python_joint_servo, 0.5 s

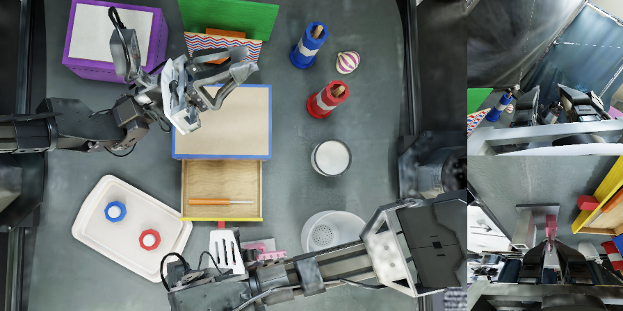R joints 18 44 -31 6 106 13, -149 -63 79, 5 -50 -86, 99 10 0, 10. L joints 14 13 39 -12 -73 -37, 161 -30 277, 40 -85 35, -74 -7 67, 40. Camera -5 -1 700, 8 -3 -100, 0 -100 3
right.servo_j([0.308, 0.761, -0.533, 0.097, 1.844, 0.228])
right.gripper.move(0.010)
left.servo_j([0.240, 0.233, 0.674, -0.210, -1.282, -0.652])
left.gripper.move(0.040)

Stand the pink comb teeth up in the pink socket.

right.servo_j([0.307, 0.777, -0.505, 0.099, 1.810, 0.218])
right.gripper.move(0.000)
